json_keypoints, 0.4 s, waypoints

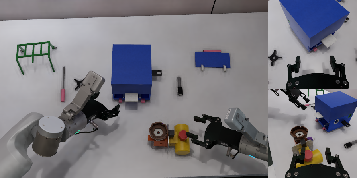R 442 -223 113, 50 79 -34, 84 -54 -1, 46. L 548 21 101, 60 -52 -62, -65 -76 1, 68. Camera 114 -25 1039, 45 -4 -89, -9 -100 0
{"right": {"points": [382.1, -318.6, 154.3, 414.6, -205.8, 113.3, 470.2, -241.1, 112.9]}, "left": {"points": [476.1, 82.9, 174.9, 519.1, -12.6, 101.6, 576.0, 54.7, 100.4]}}

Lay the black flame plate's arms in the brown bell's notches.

{"right": {"points": [382.3, -318.8, 154.1, 415.0, -206.0, 113.1, 470.2, -241.1, 112.8]}, "left": {"points": [573.7, 172.7, 141.1, 609.6, 81.9, 58.5, 668.7, 148.1, 59.0]}}
